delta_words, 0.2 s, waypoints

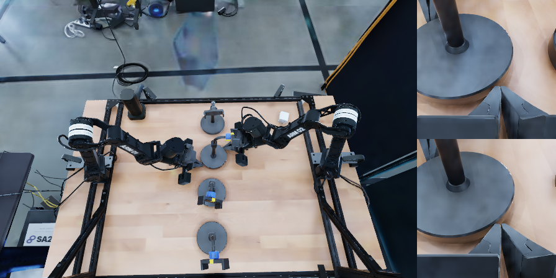R 75 908 382, -81 59 2, 2 0 100, 0. L -39 910 301, 80 60 -2, -2 -2 -100, 0. Camera 923, 0 91 42, 100 0 0

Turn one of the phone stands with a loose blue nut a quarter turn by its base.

R right 2 up 2 away 5 ccw 1 tipleft 1 L up 1 near 5 tipaway 1 ccw 2 tipright 1
